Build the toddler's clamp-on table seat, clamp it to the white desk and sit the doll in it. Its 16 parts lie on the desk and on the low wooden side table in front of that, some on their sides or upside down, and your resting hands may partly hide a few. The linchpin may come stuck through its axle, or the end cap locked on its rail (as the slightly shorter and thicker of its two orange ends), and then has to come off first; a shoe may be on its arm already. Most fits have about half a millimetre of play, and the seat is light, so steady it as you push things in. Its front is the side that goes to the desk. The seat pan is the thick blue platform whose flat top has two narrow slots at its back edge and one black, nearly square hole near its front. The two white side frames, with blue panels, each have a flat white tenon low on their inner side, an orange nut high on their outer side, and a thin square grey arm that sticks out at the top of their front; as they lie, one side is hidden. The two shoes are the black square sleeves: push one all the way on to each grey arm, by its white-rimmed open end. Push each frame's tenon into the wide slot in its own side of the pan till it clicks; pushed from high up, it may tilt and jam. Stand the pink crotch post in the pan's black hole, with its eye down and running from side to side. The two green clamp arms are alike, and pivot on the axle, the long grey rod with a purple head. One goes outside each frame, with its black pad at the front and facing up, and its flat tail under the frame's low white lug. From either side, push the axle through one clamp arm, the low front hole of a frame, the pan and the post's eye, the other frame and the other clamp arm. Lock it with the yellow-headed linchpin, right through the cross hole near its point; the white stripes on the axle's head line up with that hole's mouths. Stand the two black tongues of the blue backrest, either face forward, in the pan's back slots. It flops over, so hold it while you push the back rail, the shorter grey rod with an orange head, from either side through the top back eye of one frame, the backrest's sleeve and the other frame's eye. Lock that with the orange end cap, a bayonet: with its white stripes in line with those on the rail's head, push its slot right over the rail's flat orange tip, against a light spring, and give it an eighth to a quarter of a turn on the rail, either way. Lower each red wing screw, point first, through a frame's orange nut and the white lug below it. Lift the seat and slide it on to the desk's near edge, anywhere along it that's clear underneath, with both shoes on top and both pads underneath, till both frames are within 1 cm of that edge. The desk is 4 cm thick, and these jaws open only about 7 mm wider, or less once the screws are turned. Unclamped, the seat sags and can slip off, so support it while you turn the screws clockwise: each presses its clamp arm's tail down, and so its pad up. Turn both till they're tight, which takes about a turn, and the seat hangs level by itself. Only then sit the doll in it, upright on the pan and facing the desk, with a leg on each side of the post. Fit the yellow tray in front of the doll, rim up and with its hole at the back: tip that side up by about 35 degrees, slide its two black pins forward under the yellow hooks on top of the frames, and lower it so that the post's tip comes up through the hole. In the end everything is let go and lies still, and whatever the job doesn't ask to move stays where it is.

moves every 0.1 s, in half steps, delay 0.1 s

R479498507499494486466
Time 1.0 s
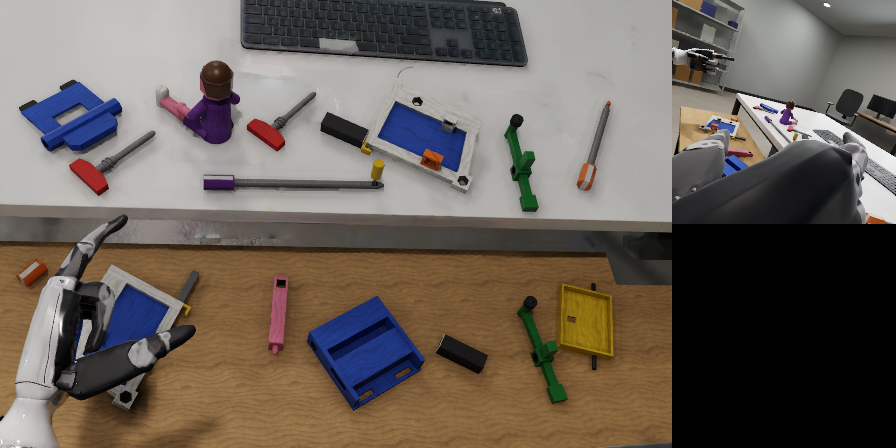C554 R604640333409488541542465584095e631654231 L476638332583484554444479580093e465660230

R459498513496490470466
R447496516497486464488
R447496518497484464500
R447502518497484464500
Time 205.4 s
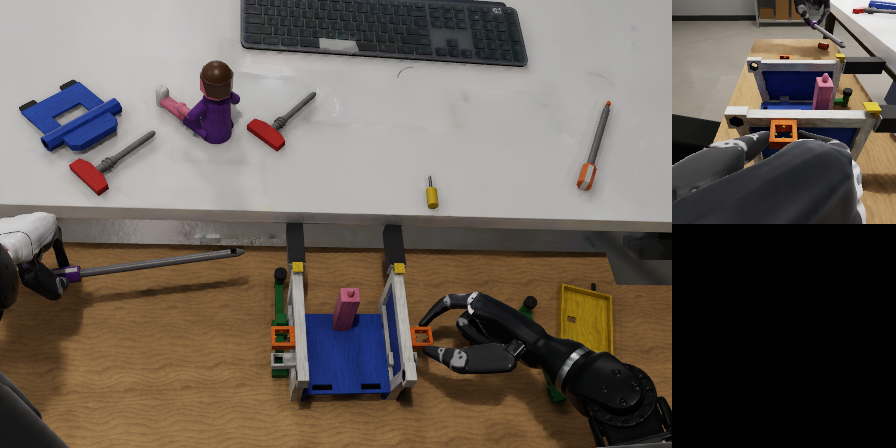C554 R546689348406534493493501600023e599666266 L444690361531595506477501597016e430596305

L510564467504512504490
L514544477502508502490
L515534483500506502490
L519530489504508502490
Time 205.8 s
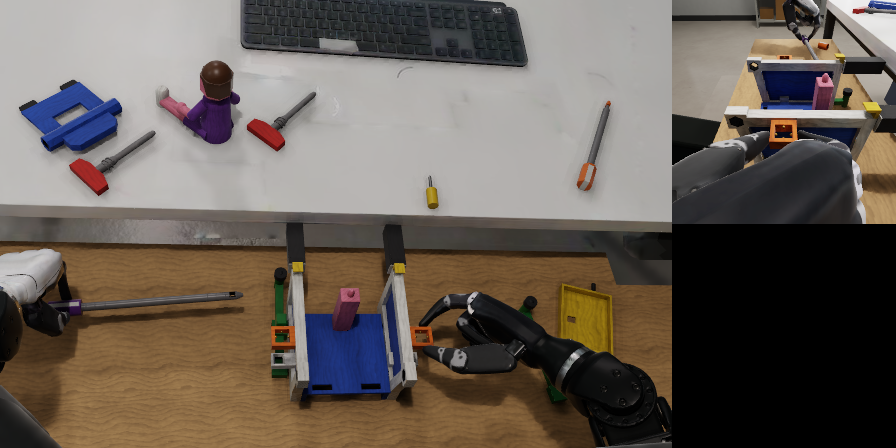C554 R546689348406534493493501600023e599666266 L445699356528596507482498598016e431604304

L523526494504508500490
L521526489502508500490
L517520493502506500490
L514516495502506500490e501520492
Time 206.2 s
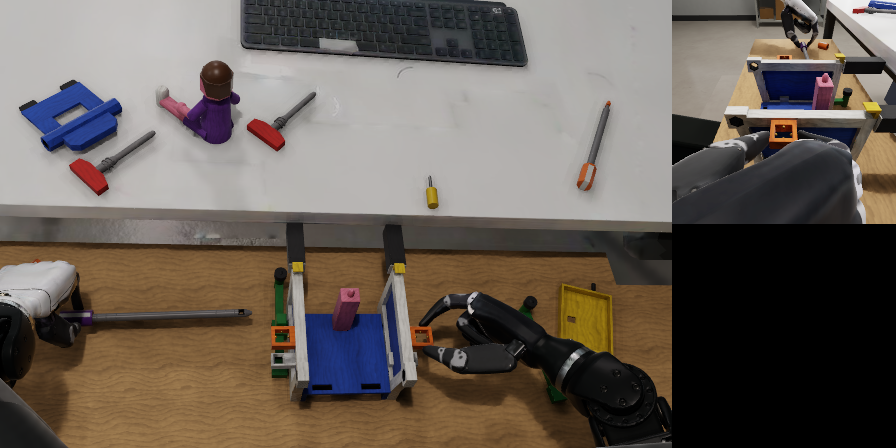C554 R546689348406534493493501600023e599666266 L448703355527596508487495599016e433608305

L514514495e501518492
L509516493502502500490
L509518491
L508512495502504500490
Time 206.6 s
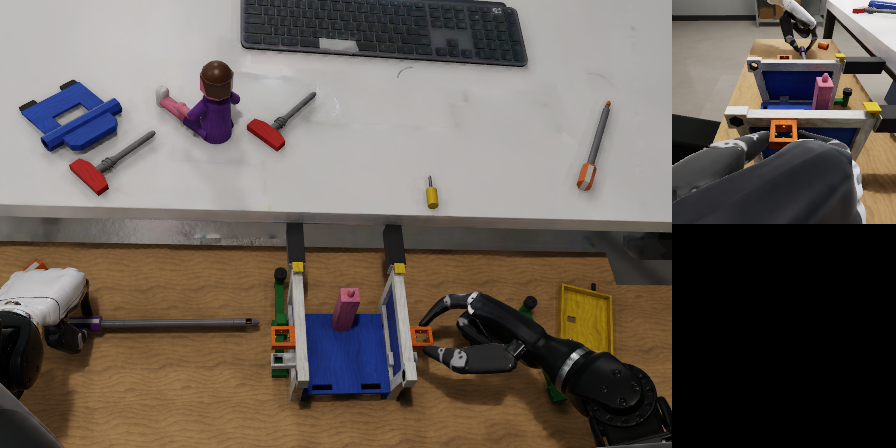C554 R546689348406534493493501600023e599666266 L450706355528596509489494599016e433611304

L506506498
hold
L504502498
L504502498
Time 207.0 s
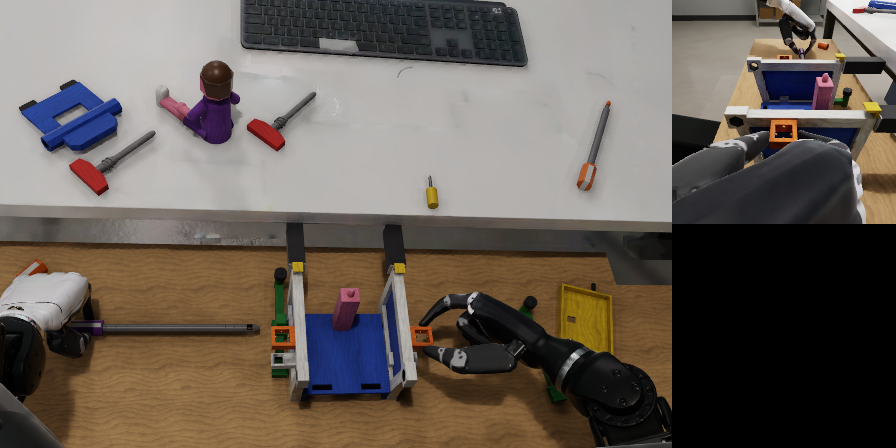C554 R546689348406534493493501600023e599666266 L451707355527596509490493599016e434612304

L504500498
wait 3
L498498500
L494496498498502498490
L494496498
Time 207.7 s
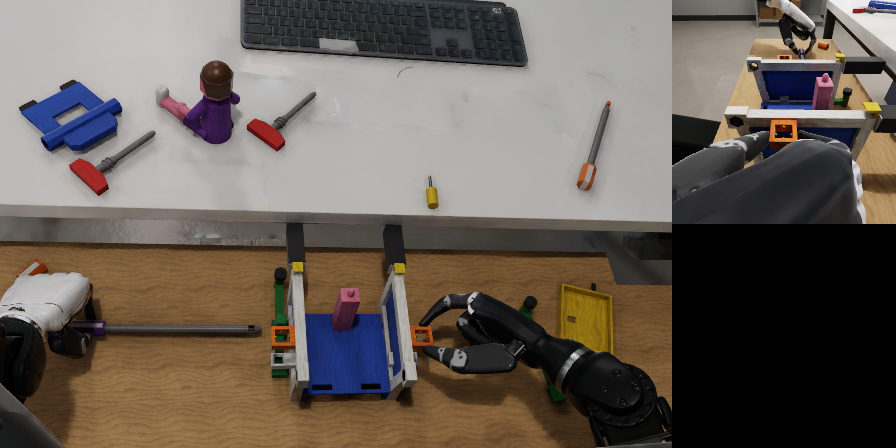C554 R546689348406534493493501600023e599666266 L451707355528596509491493599016e434612304

L492498499
L494500498
L496500498
L496500498
L496502498
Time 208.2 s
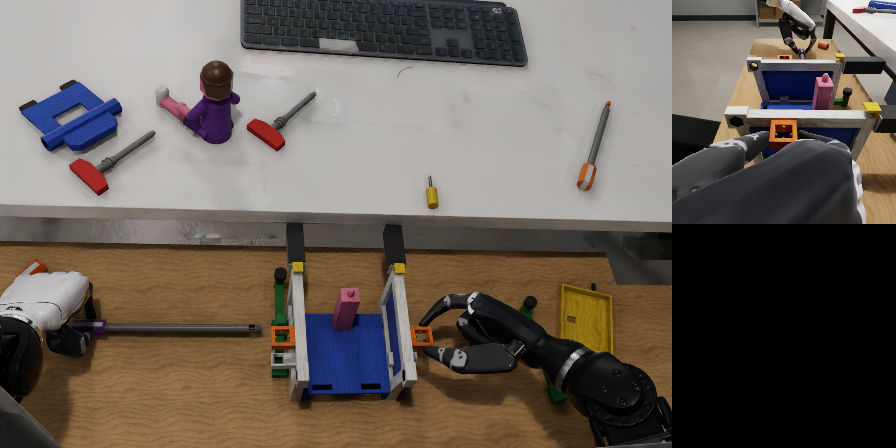C554 R546689348406534493493501600023e599666266 L451706354529595509491493599016e434612304

hold
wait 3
L508502501
L518504501500498498490
L520508499
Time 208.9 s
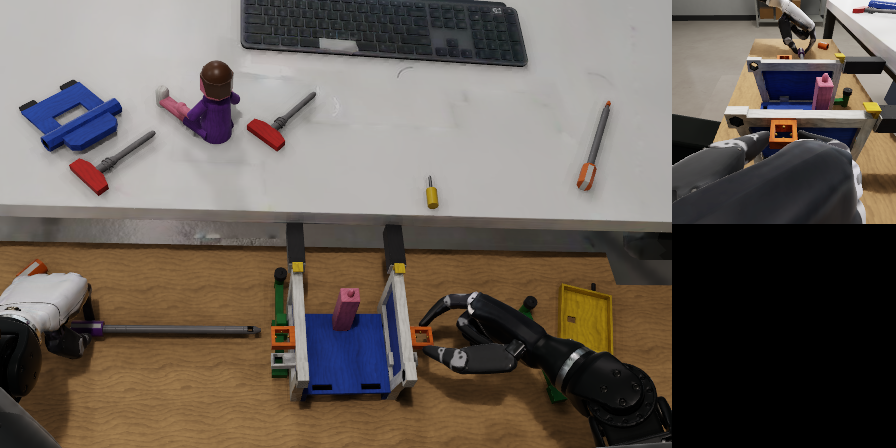C554 R546689348406534493493501600023e599666266 L451707354529595508491494599016e434612304

L520512497
L520506503
L520500503
L516498505
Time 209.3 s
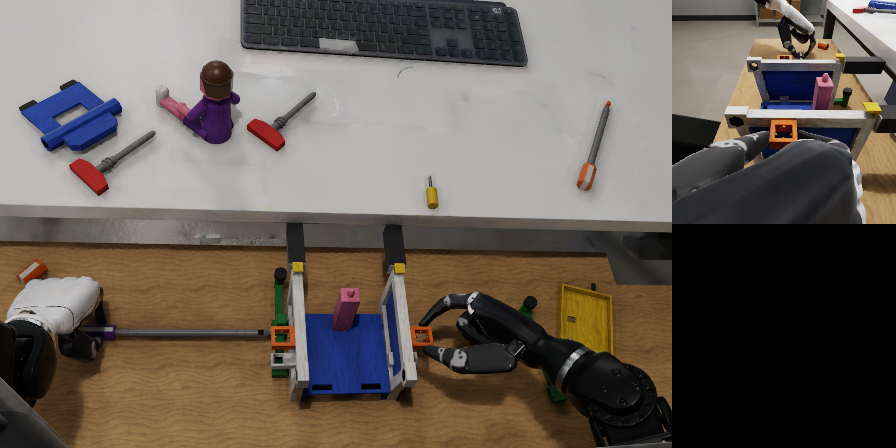C554 R546689348406534493493501600023e599666266 L454708354529595508491494599016e435613304

L518498505
L524498506
L526498506
L522490504
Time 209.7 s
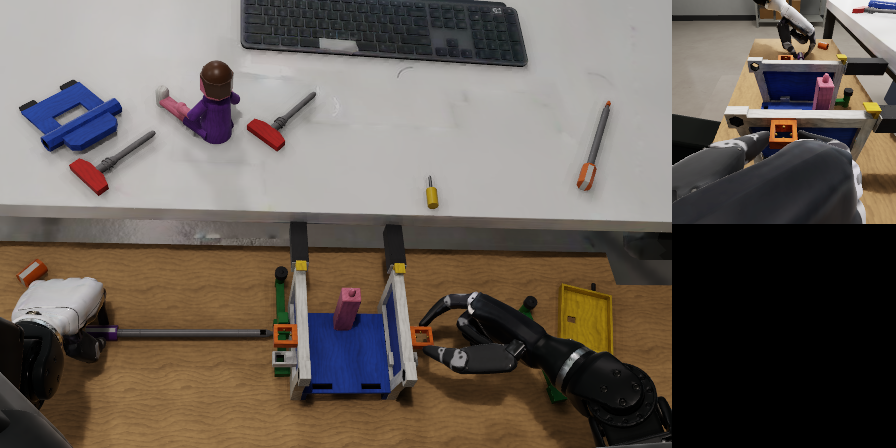C554 R546689348406534493493501600023e599666266 L455708354527596508490494599016e435613305

L518482501
L518484501
L516488505
L516494505
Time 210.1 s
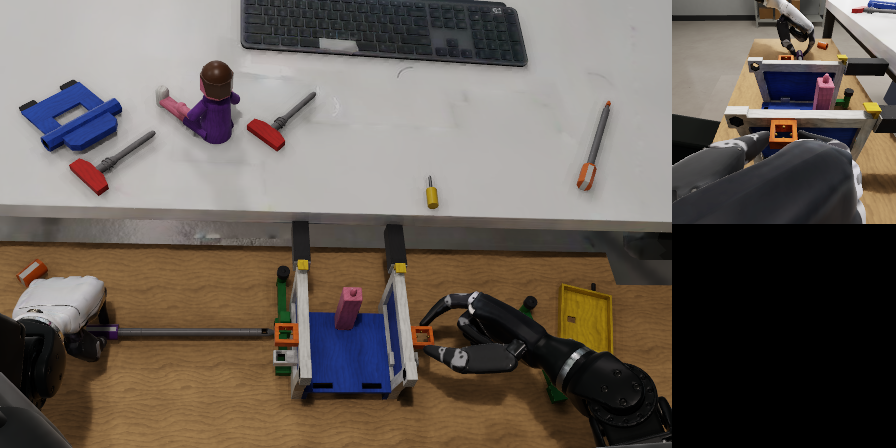C554 R546689348406534494493501600023e599666266 L455707353527596508490495599016e435612305

L518494505
L518494505
L518494505
L516496505
L514496503
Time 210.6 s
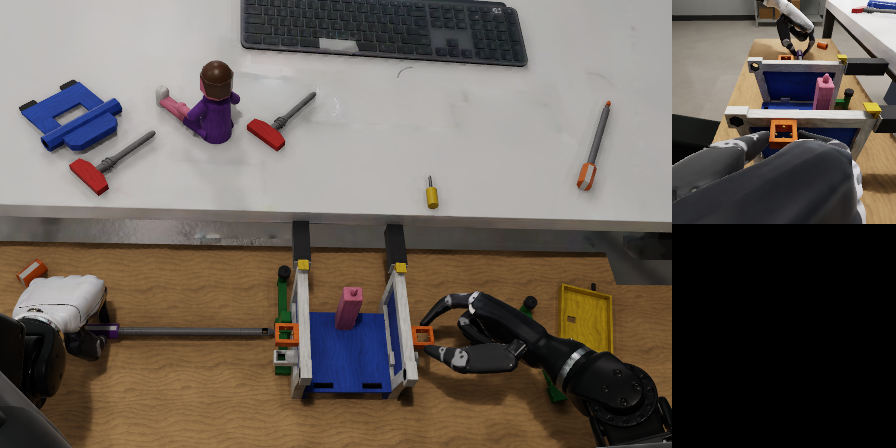C554 R547689348406534494493501600023e599666266 L455706354527596508490495599016e435611305

L514498503
L512498503
L510498503
L510498501
L508500501
L508500501
L508500501
L508500501
L508500501
L508500501
L508500501
L508500501
L508500501
L502504502
L494510504498504496490
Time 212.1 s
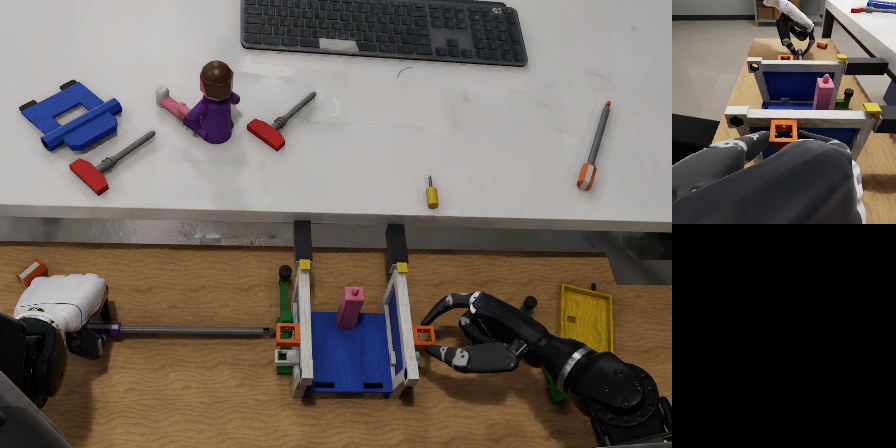C554 R547689348406534494494501600023e599666266 L456706354527596509490494599016e435611305

L490510505498504496490
L486508503
L482508501500502500490
L478508502
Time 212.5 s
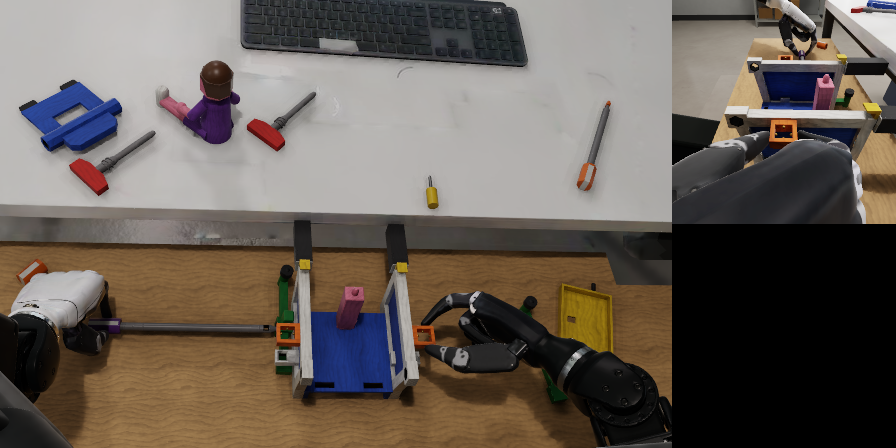C554 R547689348406534494494501600023e599666266 L455706356531595509492493599016e435613305

L472510502498500502490
L468512500
L464514495497498508490
L463514489497498508490
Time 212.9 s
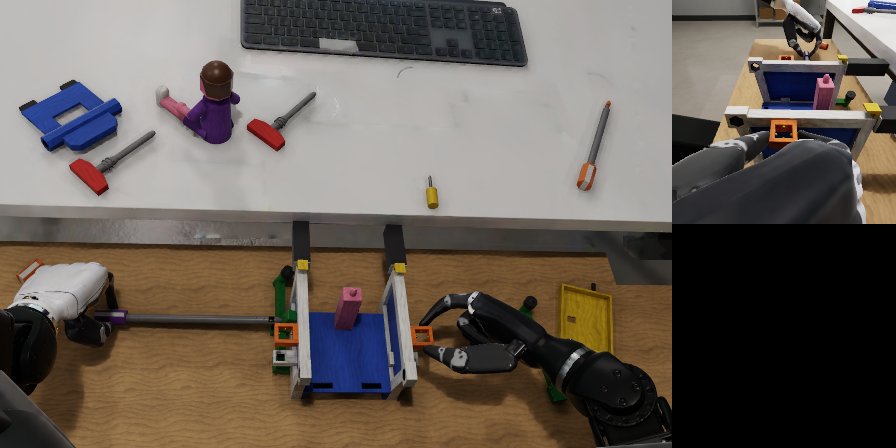C554 R546689348406534493493501600023e599666266 L457706358536593509494492600016e436614305

L465512487495498508490
L463512489495498510490
L463510489497496510490
L463510489497496510490
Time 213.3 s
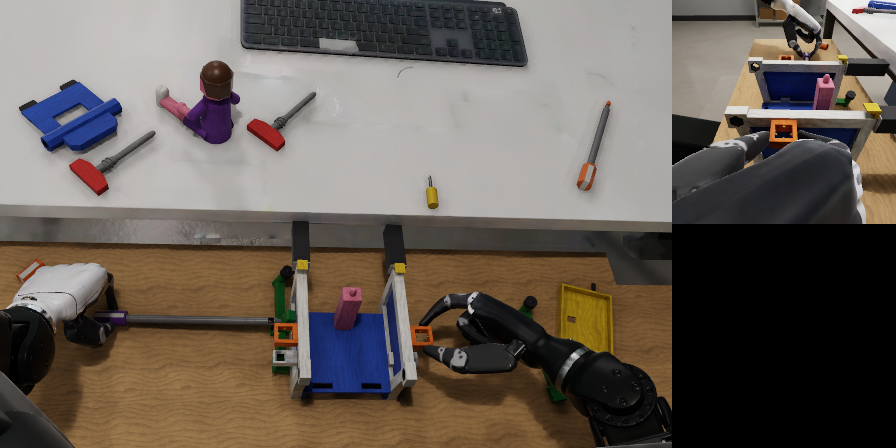C554 R546689348406534493493501600023e599666266 L457706358536593509494493600016e436614305

L471508492497498508490
L480504497498498506490
L488502497
L494500498
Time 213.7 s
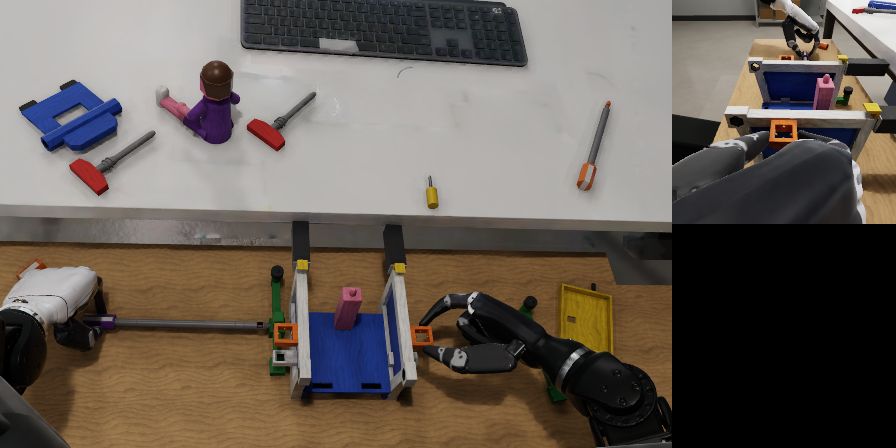C554 R546689348406534493493501600023e599666266 L453707357533594508493494600016e435614304

L496500500
hold
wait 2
L500504498500498502490
L500508496
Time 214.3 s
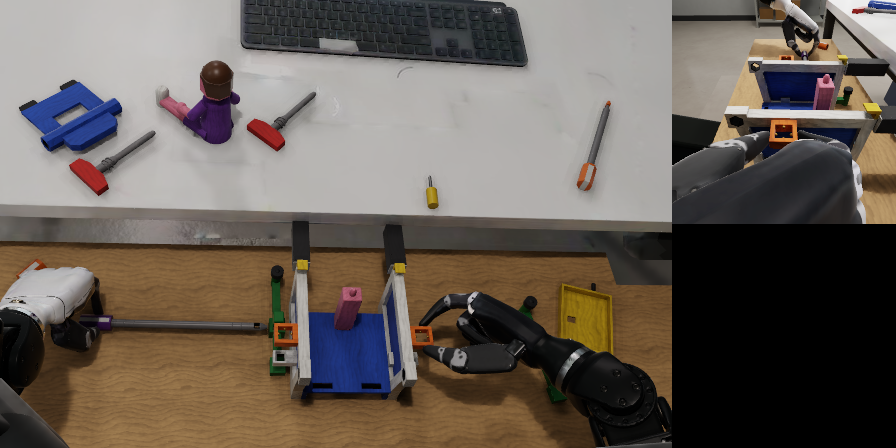C554 R546689348406534493493501600023e599666266 L452708357532594508493494600016e435614304

L512504499502498500490
L520500503
L528500504
L532500502
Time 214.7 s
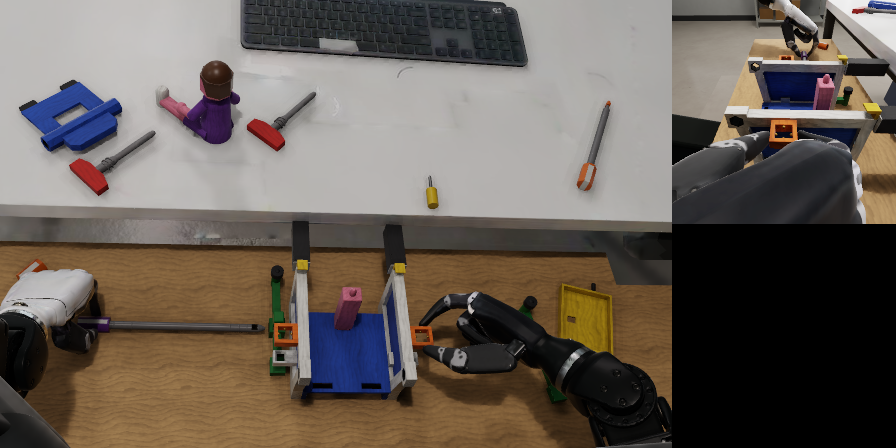C554 R546689348406534493493501600023e599666266 L452708357530595509492493599016e435614304

L528500502
L518494499
L514488497
L512484499
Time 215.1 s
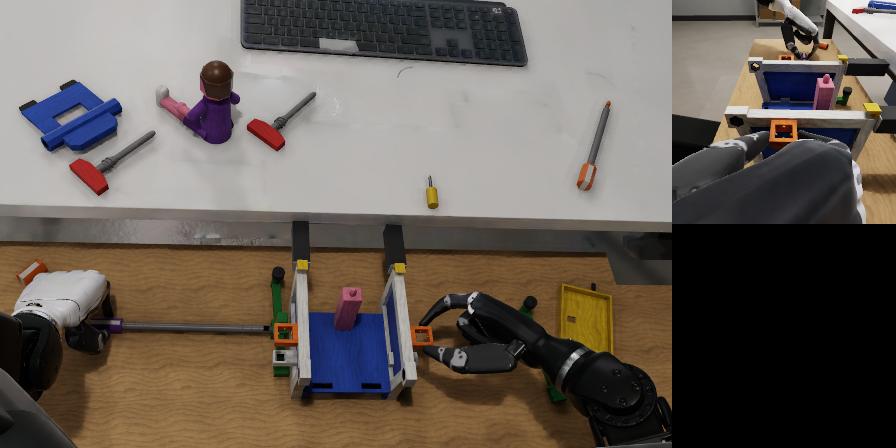C554 R546689348406534493493501600023e599666266 L456708356531595508492494600016e436614305

L508482503
L506484506
L503490508
L503492508
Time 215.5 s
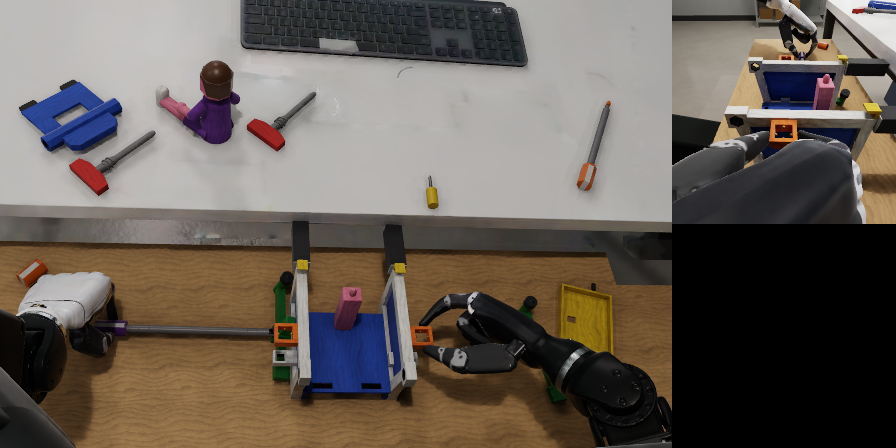C554 R546689348406534493493501600023e599666266 L457707355531595507492495600016e435612305

L504494506
L504494506
L504494506
L504496504
L502498504
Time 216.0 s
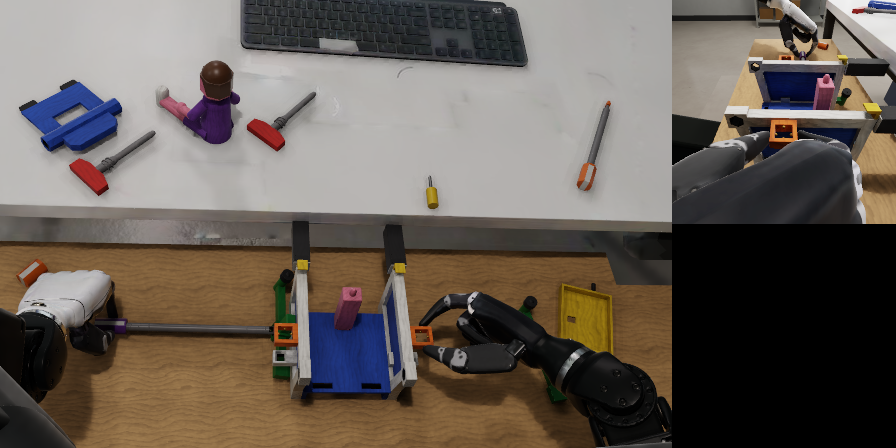C554 R546689348406534493493501600023e599666266 L457706355531595508492494600016e435612305

L502498502
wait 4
L508500505
L514500507
L512500507
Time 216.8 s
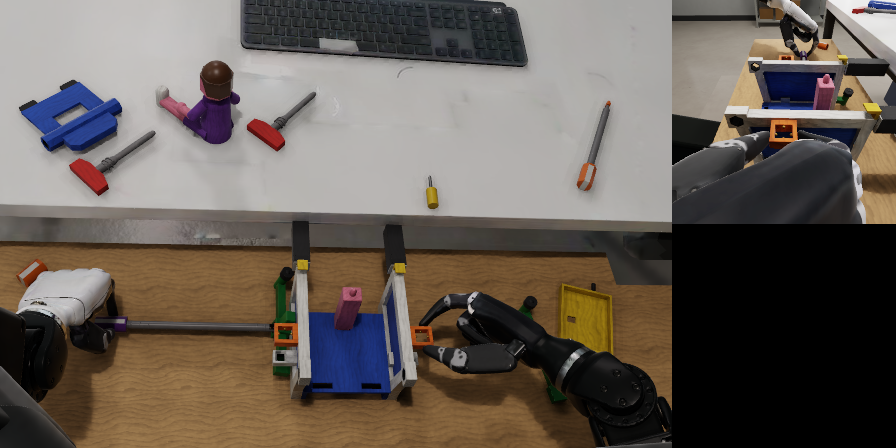C554 R546689348406534493493501600023e599666266 L457706356531595508492494599016e436612306

L514500507
L510502507
L504504502
L500504498
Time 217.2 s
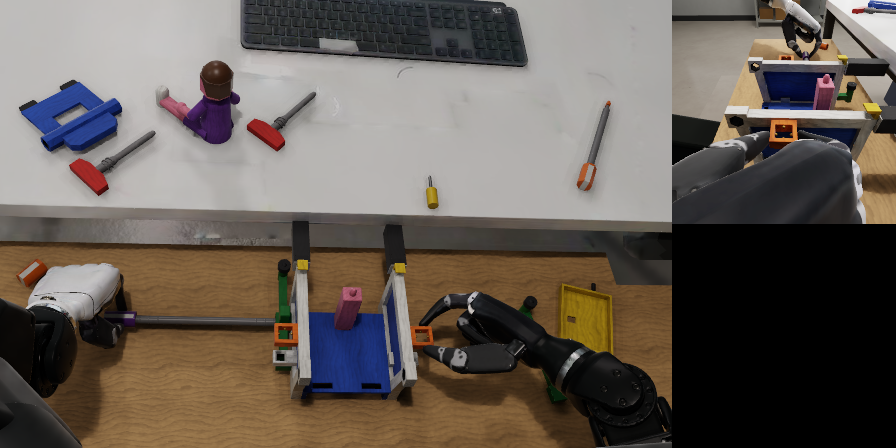C554 R546689348406534493493501600023e599666266 L460705358532594509492493599016e436612306

L500504498
L498504498
L498504498
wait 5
L498504496
L498506494500500502490
L499510492
L497510492
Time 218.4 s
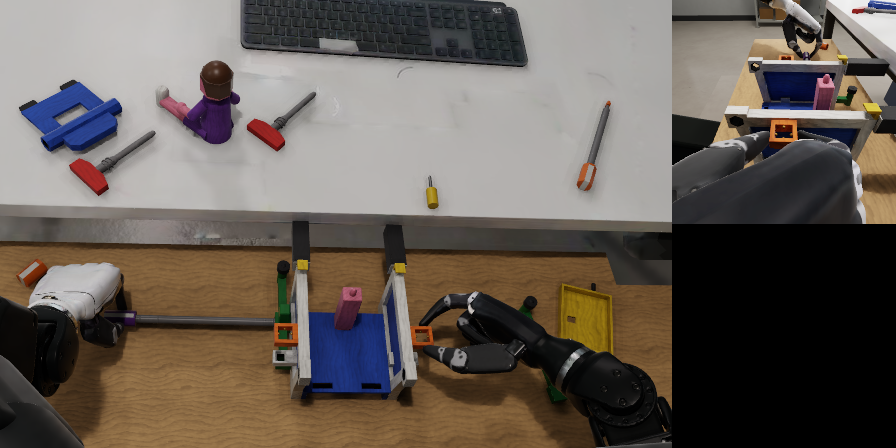C554 R546689348406534493493501600023e599666266 L460706358531595509492493599016e437613307

L496508494
hold
hold
hold
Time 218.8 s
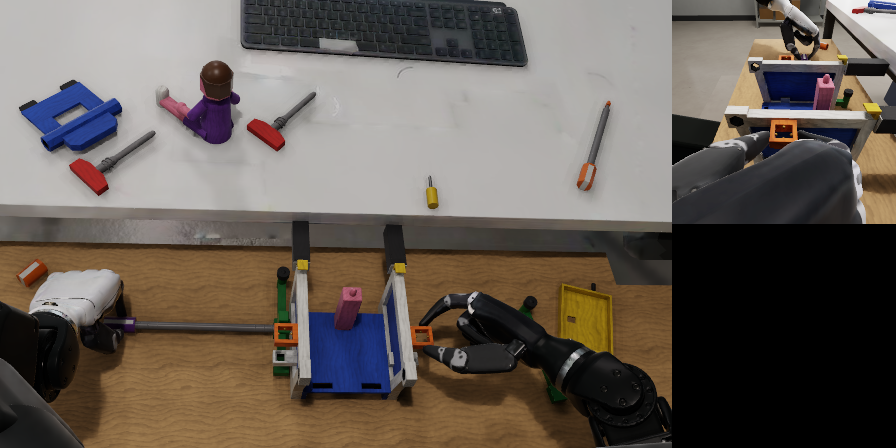C554 R546689348406534493493501600023e599666266 L460707357531595508492494599016e437614306

hold
hold
hold
L496494502
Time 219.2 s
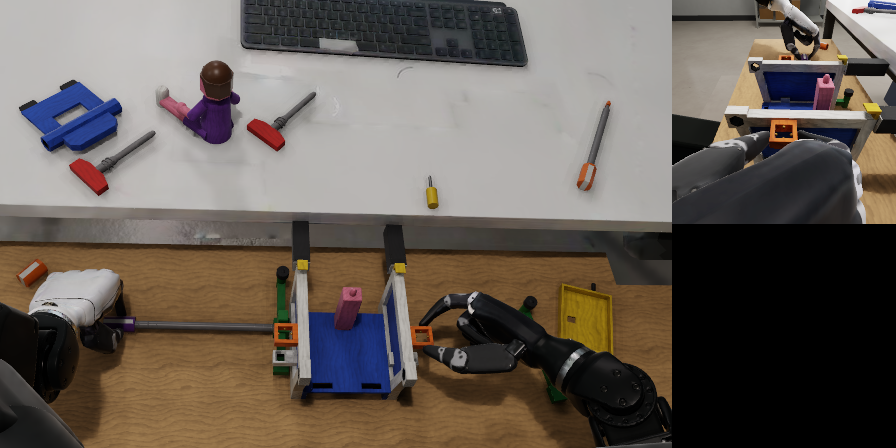C554 R546689348406534493493501600023e599666266 L459707357531595509492493599016e437614306

L488488501
L490490501
L494494502
L500498500
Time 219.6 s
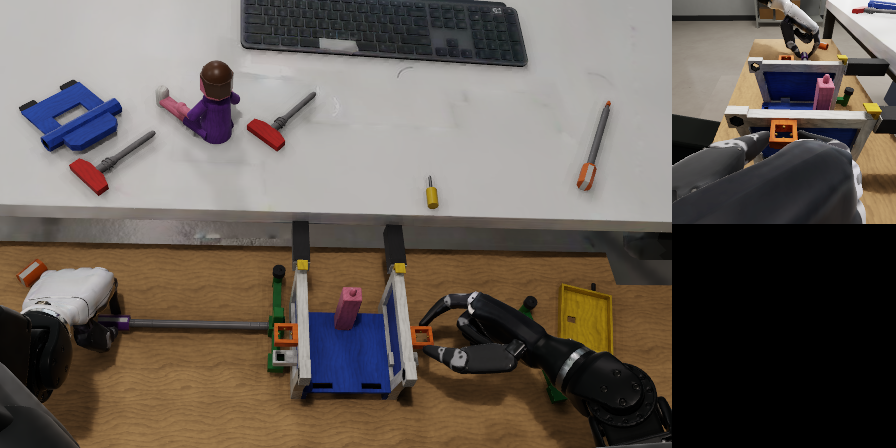C554 R546689348406534493493501600023e599666266 L458706357530595509491493599016e436613306

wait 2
L508500499496502500490
L514502499
L516500503
L518498505500498500490
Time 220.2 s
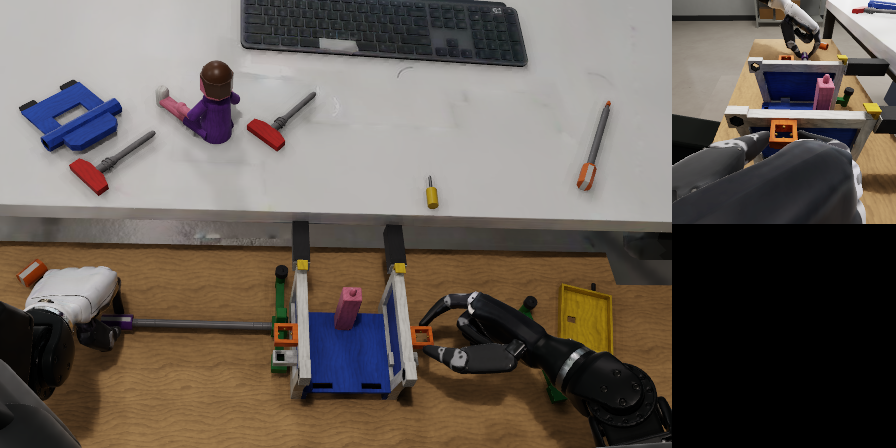C554 R546689348406534493493501600023e599666266 L459706357531595508492494600016e436612306

L518498505
L520500503
L518500501
L520500501
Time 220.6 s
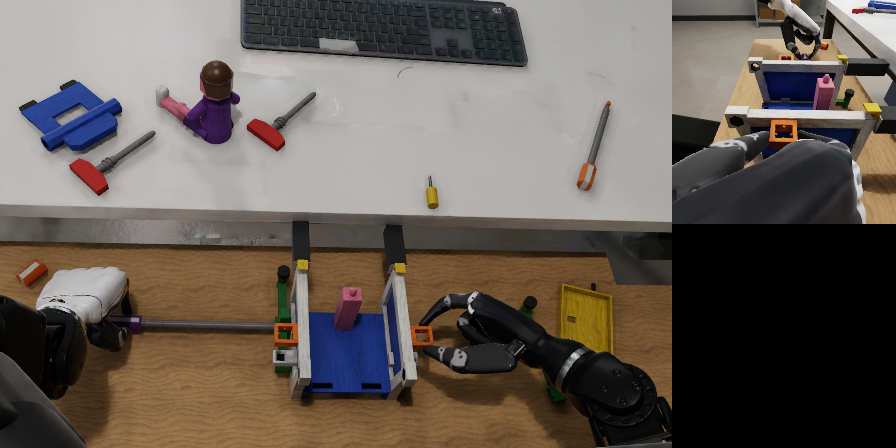C554 R546689348406534493493501600023e599666266 L461706357530595508492494599016e437613307

L522500502
L522500502
L514500501e513496513
L508500501e511496511
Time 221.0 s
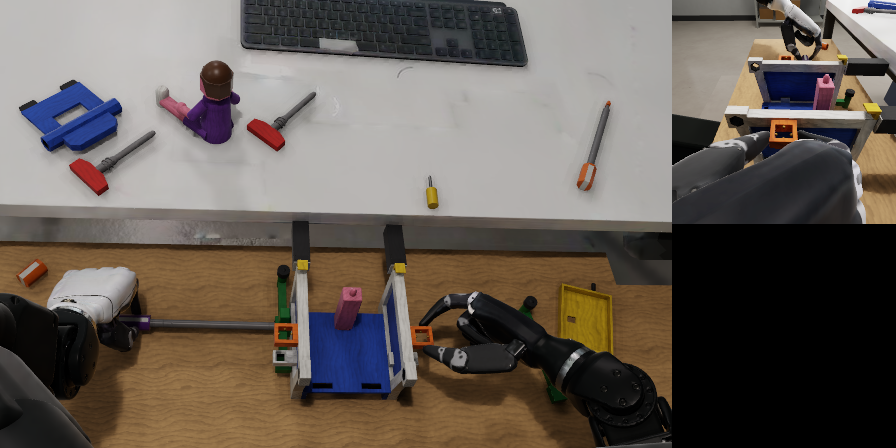C554 R546689348406534493493501600023e599666266 L464706357530595508491494599016e438613308

L506498502
L504498502
L504498502
L504498502
hold
L518500503
L530502504
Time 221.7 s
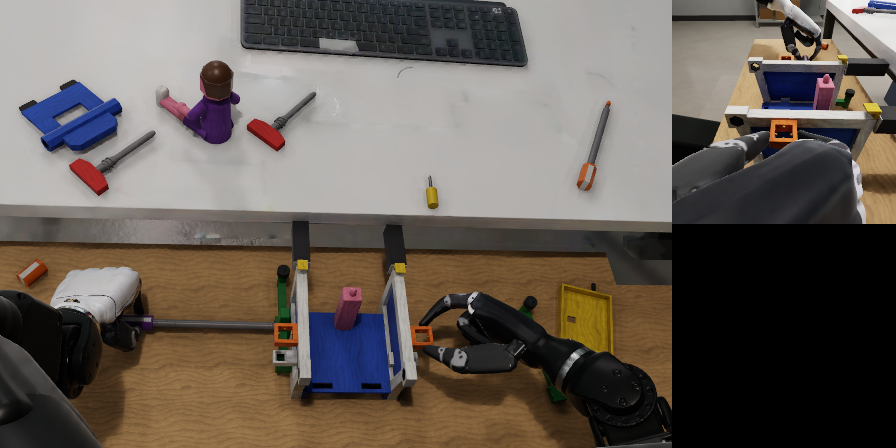C554 R546689348406534493493501600023e599666266 L465706357530595508491494599016e440612310

L540502503
L538502503
L536500503
L536500503
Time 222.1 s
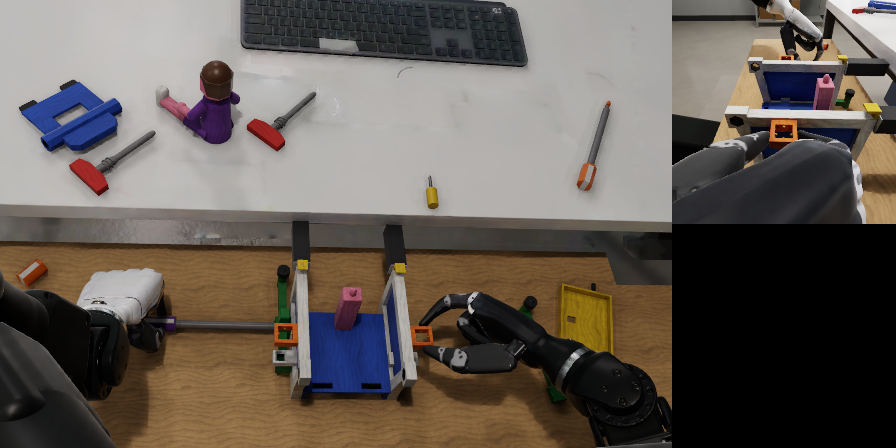C554 R546689348406534493493501600023e599666266 L472707357531595508491494599016e443613312

L538500503e530496524
L538500503e534496527
L540498505
L540498505500504502490
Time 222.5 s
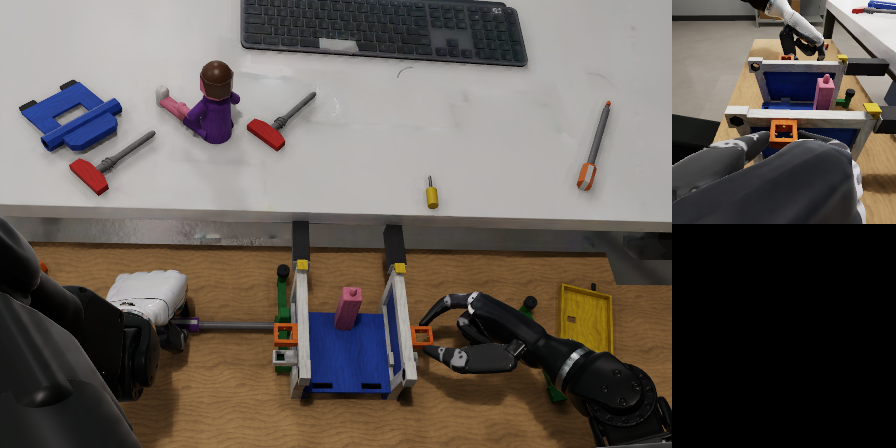C554 R546689348406534493493501600023e599666266 L479707357531595508491495599016e447614315

L538498503
L540498503
L540500501
L540500501e537500521
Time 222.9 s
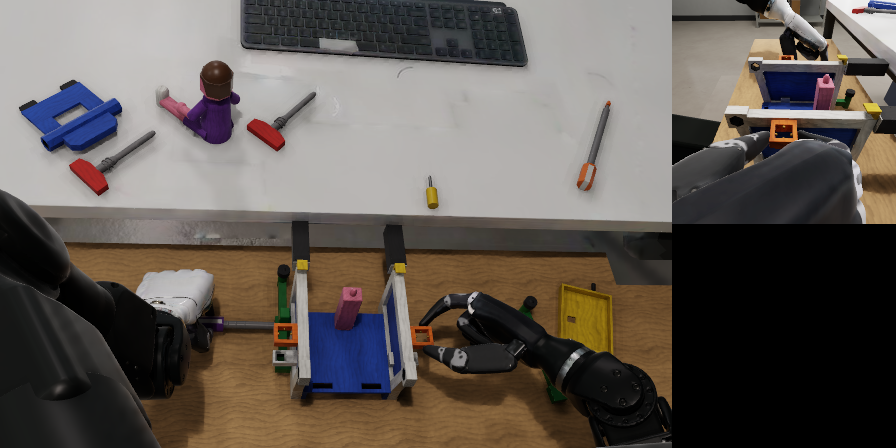C554 R546689348406534493493501600023e599666266 L487706358531595508492495600016e452614318

L538500503e540498523
L542498505
L528500502
L522500502
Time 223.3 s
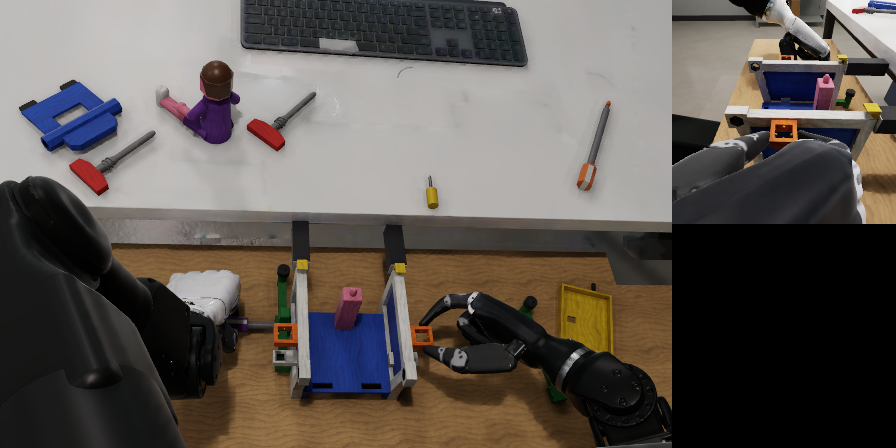C554 R546689348406534493493501600023e599666266 L494706358531595508492495600016e458614321

L522500502
L524500502
L514500501e523496512
L512500501e525494514
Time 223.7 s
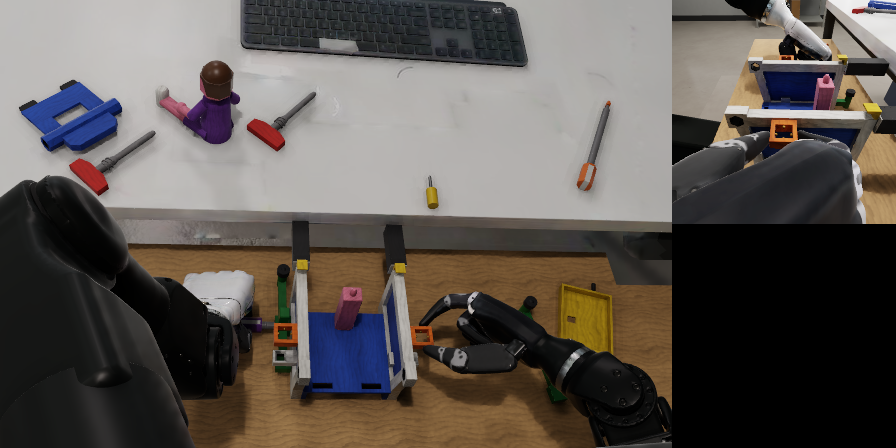C554 R546689348406534493493501600023e599666266 L497707358531595507492495600016e460615322

L516498503
L518500501
L514500501
L514500501
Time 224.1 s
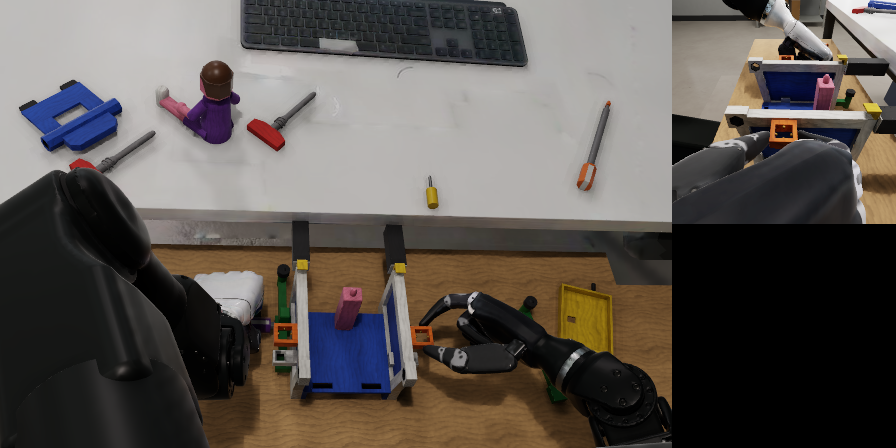C554 R546689348406534493493501600023e599666266 L500706358531595508492495600016e464614324

L510500501
L504500500
hold
hold
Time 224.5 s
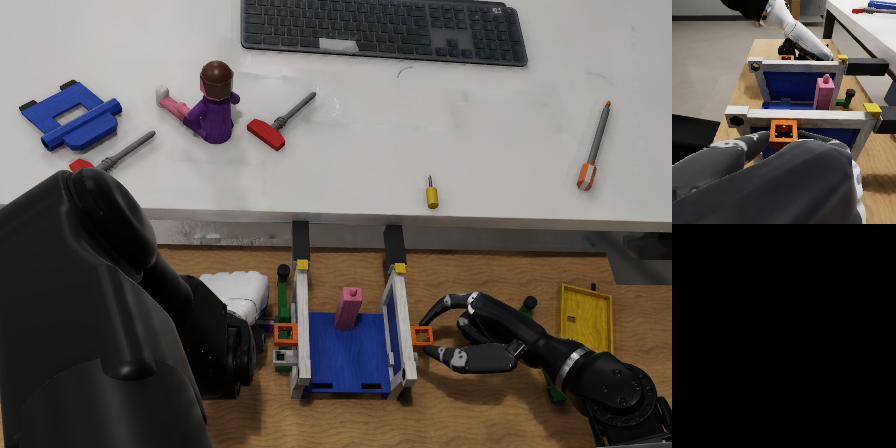C554 R546689348406534493493501600023e599666266 L501706359531595508492495600016e465614324

hold
hold
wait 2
R500500500500500500514
R500500500500500500510
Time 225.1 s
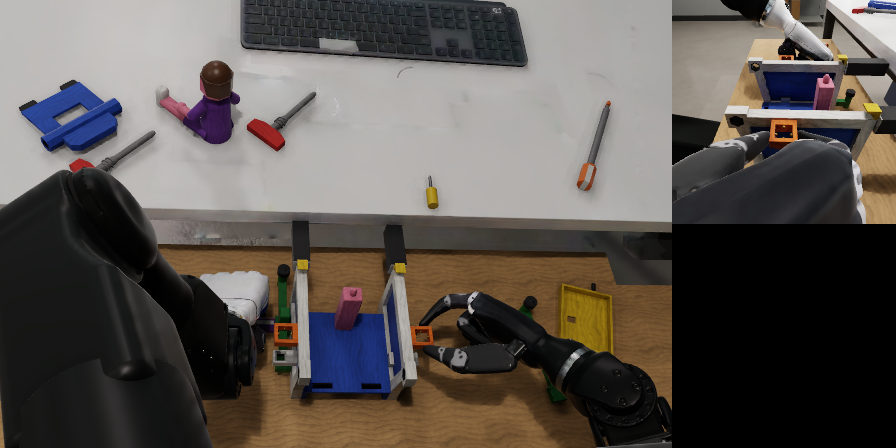C554 R546689348406534493493501600023e599666266 L501706359530595508492495600016e465614324

R500500500500500500505
hold
hold
hold
R502498500502500500512
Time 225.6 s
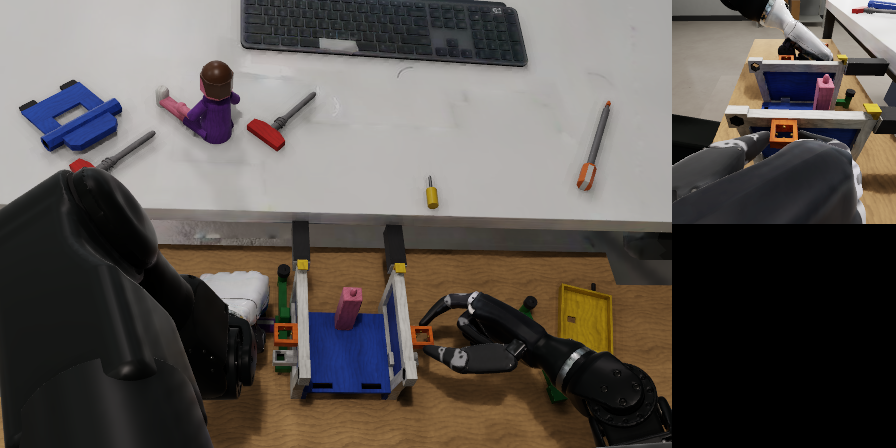C554 R546689348406534493493501600024e599666266 L501706359530595508492495600016e465614324

R506494502502500500512
R520492501500502500507
R530490500 L496500502
R526490500 L496500502
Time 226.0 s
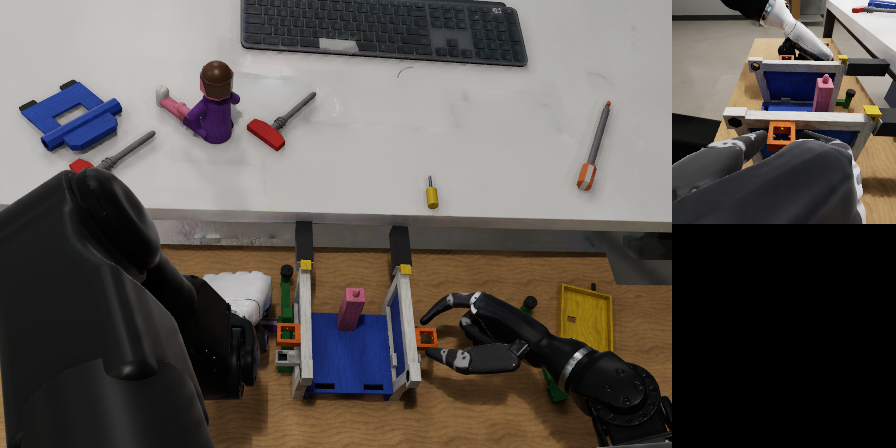C554 R548688348406534493493501600031e600666266 L502706358530595507492495600016e465614324

R524494500 L496500502
R520492499e498500498
R520492501e496500500
R518492501
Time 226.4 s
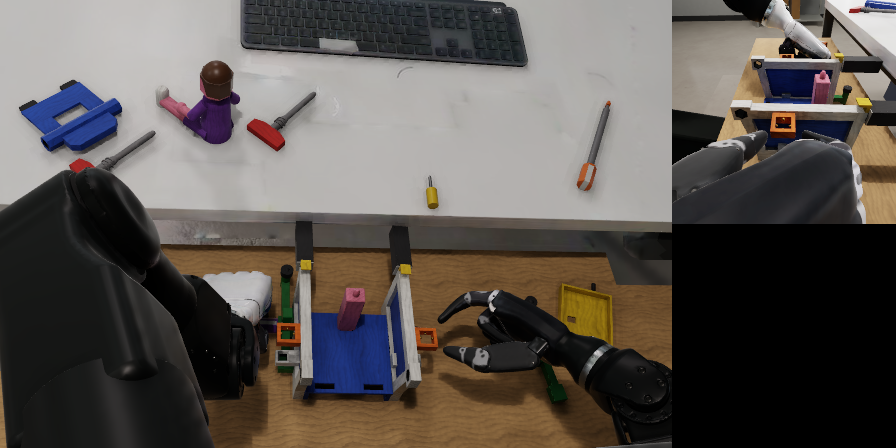C554 R553687348406534494494502600031e602665266 L502706358530595507492495600016e465614324

R514494499
R516494499
R518494501
R514494501
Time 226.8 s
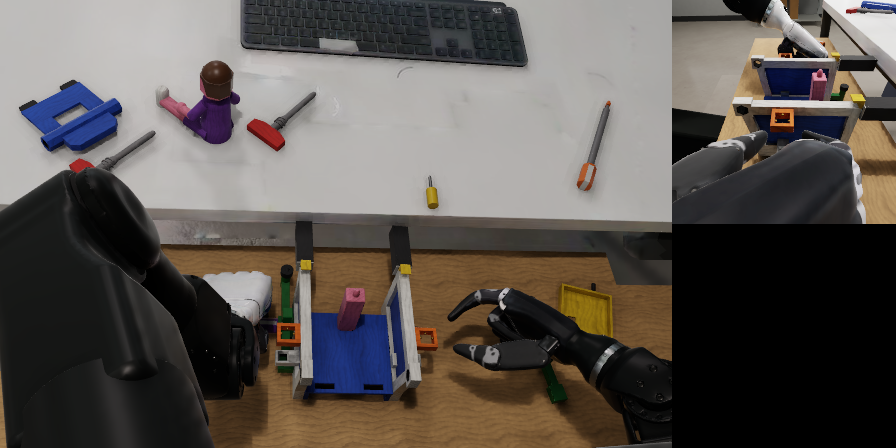C554 R555686349406534494494502600031e602665266 L502706358530595507492495600016e465614324

R506496498
R502496498e490502499
Re490502499
hold
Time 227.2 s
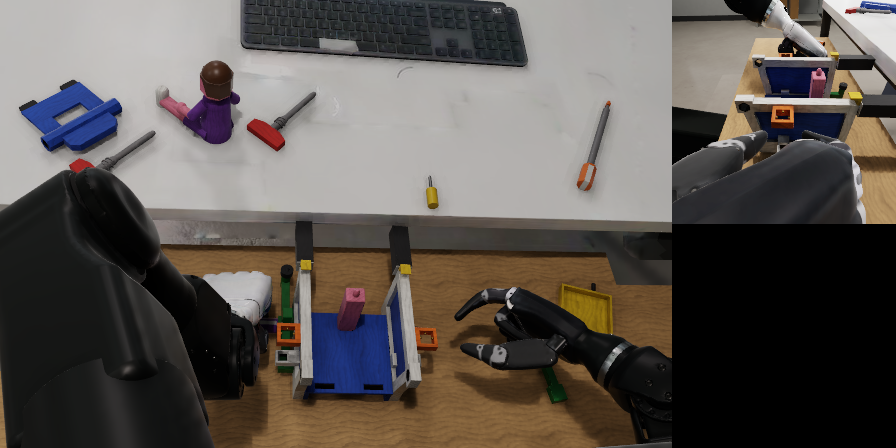C554 R557686349406534494494502600031e603665266 L502706358531595507492495600016e465614324

hold
hold
R527506508501490490500
R555516514499482482500
R557512520499488482500
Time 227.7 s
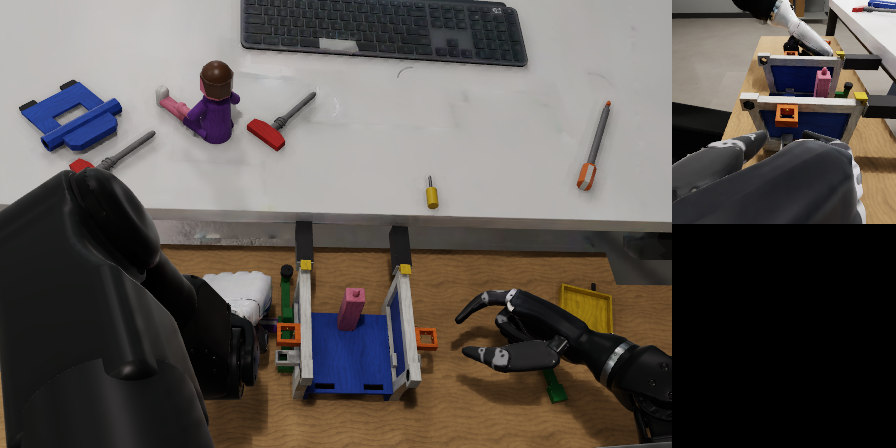C554 R559687348408537489489502599031e604665267 L502706359531595507492495600016e465614324

R559508520499490482500
R563512519499484480500
R557510518499488484500
R561508520499488482500
